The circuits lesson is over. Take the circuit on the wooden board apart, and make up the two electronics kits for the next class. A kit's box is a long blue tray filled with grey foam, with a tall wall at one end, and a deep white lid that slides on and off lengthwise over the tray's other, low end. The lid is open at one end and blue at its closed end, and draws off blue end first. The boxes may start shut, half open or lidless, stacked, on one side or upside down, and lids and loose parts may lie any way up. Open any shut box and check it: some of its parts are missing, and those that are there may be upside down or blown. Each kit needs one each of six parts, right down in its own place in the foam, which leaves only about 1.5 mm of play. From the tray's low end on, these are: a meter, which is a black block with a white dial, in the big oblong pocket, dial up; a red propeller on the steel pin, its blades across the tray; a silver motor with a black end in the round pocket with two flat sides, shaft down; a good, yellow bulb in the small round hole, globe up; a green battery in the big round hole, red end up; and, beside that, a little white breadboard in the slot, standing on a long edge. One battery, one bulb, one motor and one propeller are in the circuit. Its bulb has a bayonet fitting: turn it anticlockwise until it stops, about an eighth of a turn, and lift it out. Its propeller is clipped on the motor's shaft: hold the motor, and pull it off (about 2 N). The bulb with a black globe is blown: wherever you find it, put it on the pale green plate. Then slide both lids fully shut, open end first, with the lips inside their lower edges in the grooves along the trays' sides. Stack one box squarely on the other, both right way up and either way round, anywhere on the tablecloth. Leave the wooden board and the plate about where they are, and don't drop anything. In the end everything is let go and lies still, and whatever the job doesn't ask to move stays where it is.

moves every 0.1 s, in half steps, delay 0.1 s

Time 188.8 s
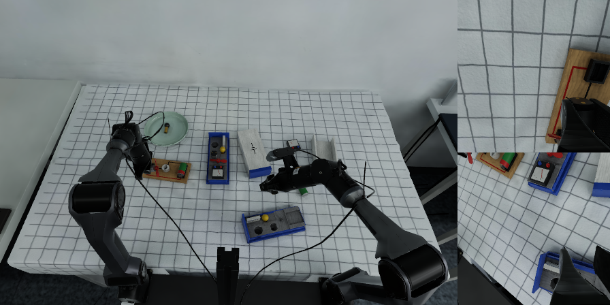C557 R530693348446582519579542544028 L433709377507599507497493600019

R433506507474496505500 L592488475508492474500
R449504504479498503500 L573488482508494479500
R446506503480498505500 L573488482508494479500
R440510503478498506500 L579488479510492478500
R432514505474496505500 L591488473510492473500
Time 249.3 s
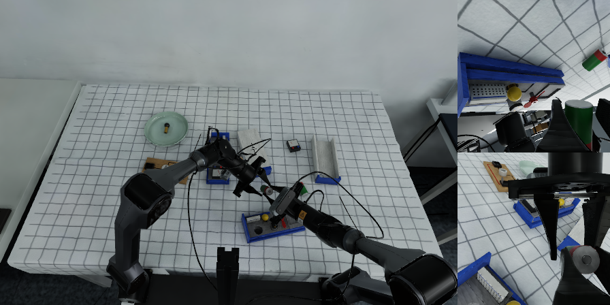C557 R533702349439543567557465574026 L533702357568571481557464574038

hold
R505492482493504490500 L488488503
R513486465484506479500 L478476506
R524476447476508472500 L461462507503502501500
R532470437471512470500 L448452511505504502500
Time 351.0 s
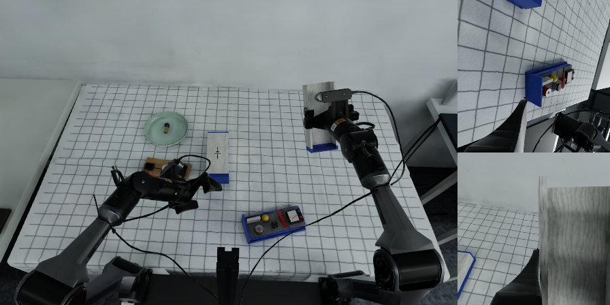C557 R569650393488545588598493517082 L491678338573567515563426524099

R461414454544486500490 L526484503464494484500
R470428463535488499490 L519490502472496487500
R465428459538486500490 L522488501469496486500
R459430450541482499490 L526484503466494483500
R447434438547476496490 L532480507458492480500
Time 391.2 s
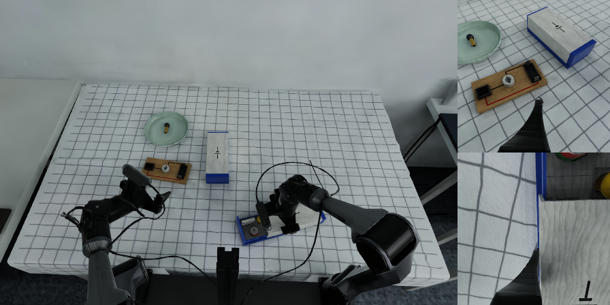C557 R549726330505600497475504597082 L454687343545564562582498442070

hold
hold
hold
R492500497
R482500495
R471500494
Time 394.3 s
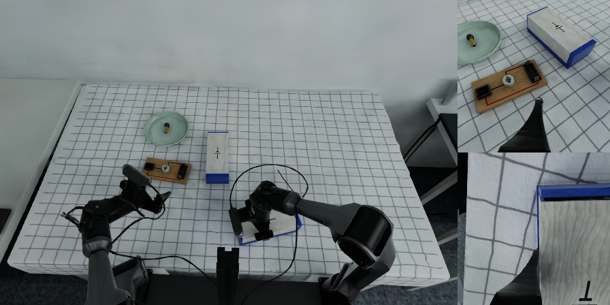C557 R529726325505600498476503597082 L454687343545564562582498442070

hold
R497502497
R491502495
R492502497
R492502497
R492502497
R492502497
R492502497
R492502497
R495502498
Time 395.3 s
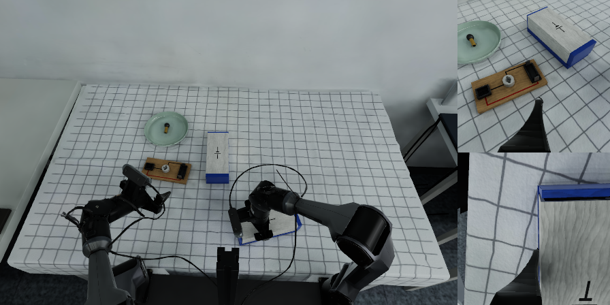C557 R529726325506600497476504597082 L454687343545564562582498442070

R495502498
R496502500
hold
hold
hold
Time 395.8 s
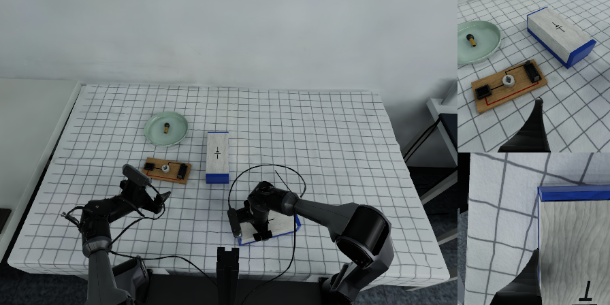C557 R528726325506600498475504597082 L454687343545564562582498442070

hold
R502500499500502500516
R502500499500502500516
R502500499500500500510
R503498501
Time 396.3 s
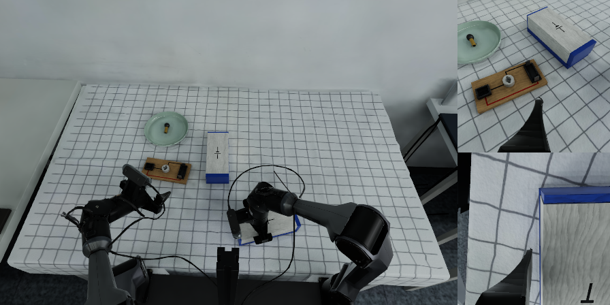C557 R528726325506600497475504597096 L454687343545564562582498442070

R503498503
R503498501
R503480501
R503462501
R502440504502502504500
R502422504503504505500
R515416509507516515500
R530420513508528523500
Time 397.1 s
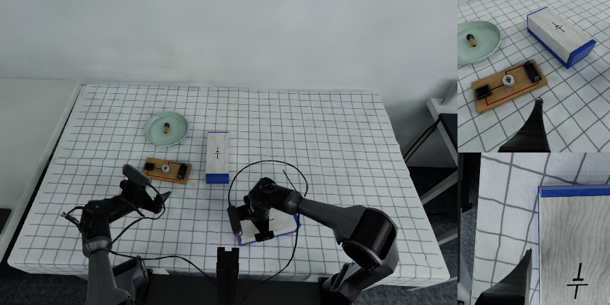C557 R528717325504600499477502597096 L454687343545564562582498442070

R541432516511534528491 L527506492497508503500
R548446513511538528491 L555512486497516508500
R543462511509534524482 L573516482494520511530
R534470515509530524482 L576518483494518511530
R529474515511526524490 L576518483494518511517
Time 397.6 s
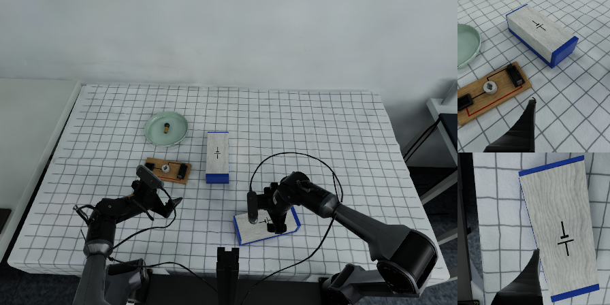C557 R536707327489599505499495600077 L464689339549568555575499433090

R517480512508518516500 L547510492497510508500
R517482512508518516500 L549506493499510507500
R521482512508520518500 L560510492497512508500
R526480514512522521500 L576514487495516509500
R518482511509516516500 L553510495497510508500
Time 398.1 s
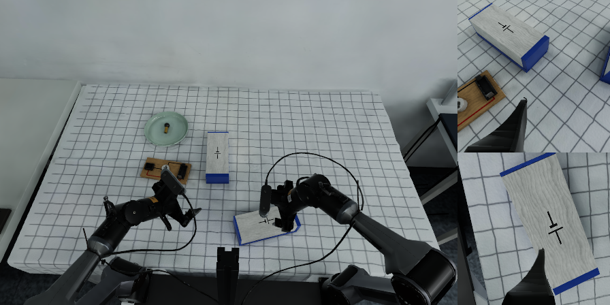C557 R542704330479597512517491598072 L479691334552573545564502423099

R519484513509516516500 L555510495497512508500
R522484514510518517500 L565512492497514508500
R527482516511522519500 L580514487495518509500
R519484513509516516500 L559510495498512505500
R519484513509516516500 L559512495498514505500
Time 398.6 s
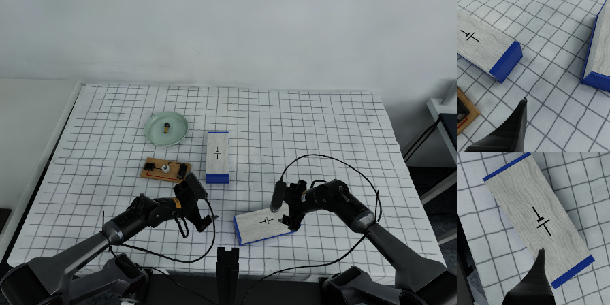C557 R546702332471594519531490595072 L492694331551578535555502416099

R525484515512518516500 L570514490496516506500
R529482515513522518500 L584516486495520509500
R519484513511516515500 L560512492498514505500
R519484513511516515500 L560514492499514507500
R525484515512518516500 L569518488497516508500
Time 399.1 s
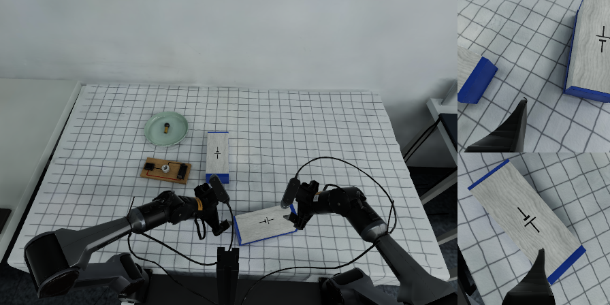C557 R550700334466590527543489590072 L503696329551582527546501411099

R530484517513522518500 L584522486497520508500
R519486513511514515500 L559518488498514505500
R522484514511516515500 L559524488496514506500
R527484516512520516500 L567528487497516508500
R532484516513522518500 L575532485495520509500
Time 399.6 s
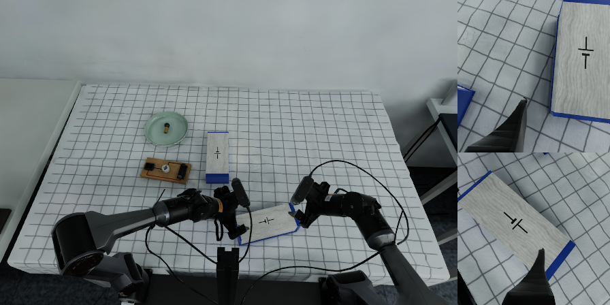C557 R555699336461585535555491583072 L516700327549585519536500407099

R536482516515526522500 L570536485495518509500
R539482517515528522500 L560536488496516506500
R530484513512522516500 L541530490498512505500
R527486510510520517500 L523518494499508503500
R526486508510520517500 L512508497
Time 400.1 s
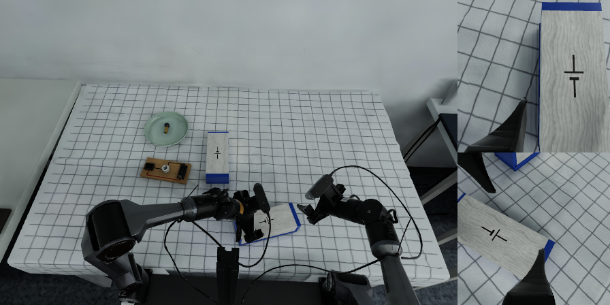C557 R563697340459576550572494570072 L528706325547588512527499404099

R523486507510518517500 L507506497
R515486504509512514500 L505506497
R511486504508510512500 L505506497
R511486504507508510500 L505504497
R511488504507510510500 L504500498
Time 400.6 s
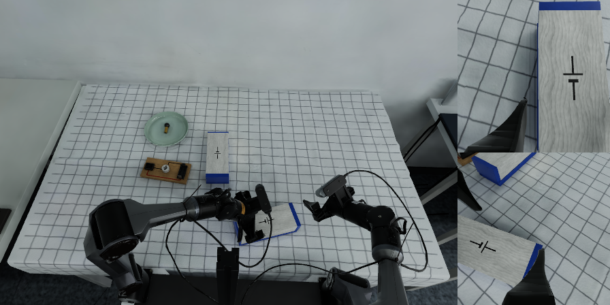C557 R568695342458569559581499559072 L528707324546588511525499403099

R512488503507510510500
R512488503507510510500
R508488503506508508500
R501490502505504506500
R497492499
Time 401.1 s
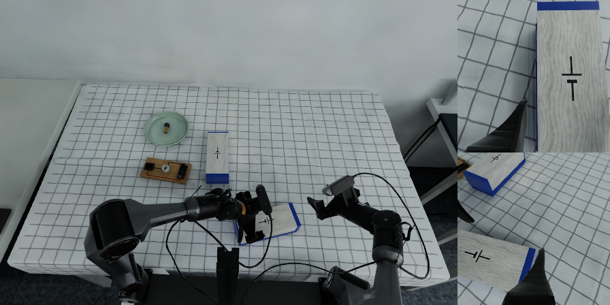C557 R571694343459566563585502553072 L528707324546588511525499403099

R497492499
R497492499
R496492500
R497494499
R497496499
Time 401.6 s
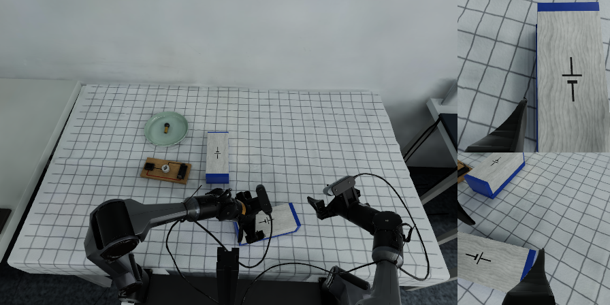C557 R571693343458565564585503553072 L529707324547588511525499403099

hold
hold
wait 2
L510512502498500501500
L521524502495502503500
L526536503
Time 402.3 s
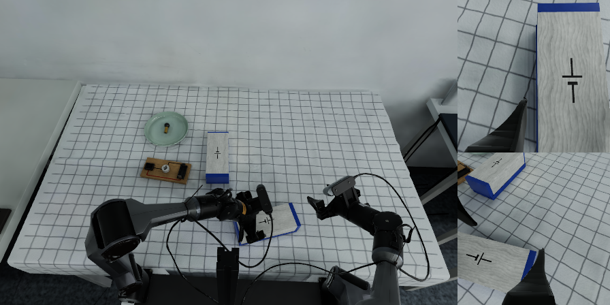C557 R571693343458564564585502553072 L530708325546588510525498403099

L524542504
L522540505
L520534504
L514522502
L510518502
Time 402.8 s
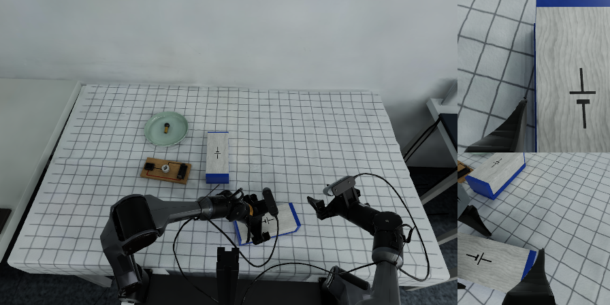C557 R571693343458564564585502553072 L534716325546589509524497403099

L510518502
L510518502
L507514501
L507514501
L507514501
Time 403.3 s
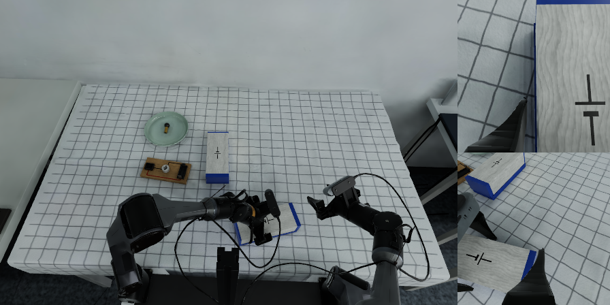C557 R571693343458564564585502553072 L536718326546588509524497403099

L507516501
L504512500
L503508501
hold
L500502500500500500460
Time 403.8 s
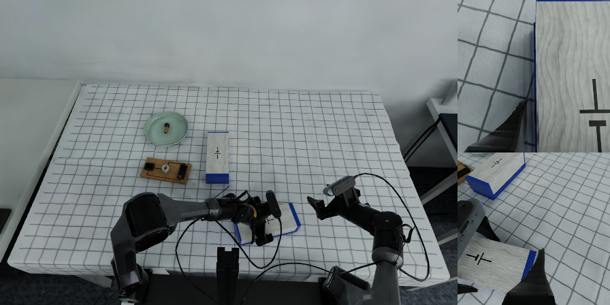C557 R571693343458564564585502553072 L537720326546588509524497403099

L500502500500500500460
L500502500500500500460
L498502501500500500460
L498502501500500500460
L498502501501500502460
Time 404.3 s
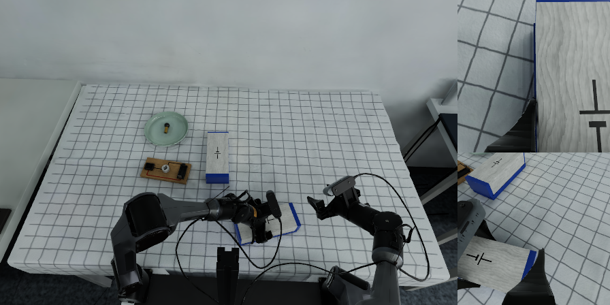C557 R571693343458564564585502553072 L537721326546588509524497403082

hold
hold
hold
hold
L503488501501498497490
L506476504
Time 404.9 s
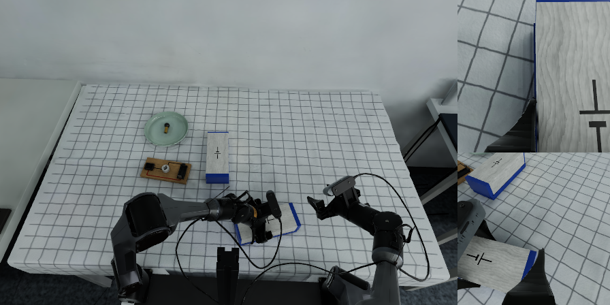C557 R571693343458564564585502553072 L537721326546588509524497403082

L504458505
L503440503503500497490
L498426510502494495490
L495414522503488492490
L491402544505478487490
